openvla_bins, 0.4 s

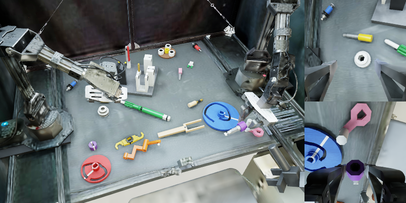R 356 92 975, -28 72 64, 34 69 -63, 34. L -199 -13 1007, -34 9 94, 94 3 34, 60. Camera 864, 0 -67 -74

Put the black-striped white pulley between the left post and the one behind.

128 128 128 128 128 128 0 129 151 151 174 133 103 254
